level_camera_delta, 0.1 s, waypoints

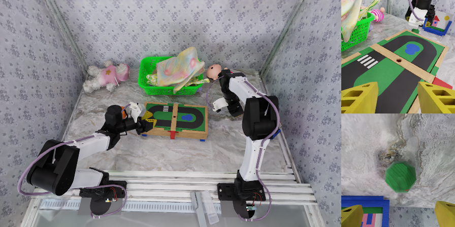R 331 789 566, 42 90 8, -18 0 98, 69. L -89 721 461, 86 25 43, 48 -16 -86, 40. Camera 869, -1 83 56, 100 1 0

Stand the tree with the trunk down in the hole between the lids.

R496502506499497506501 L500500500499499500499
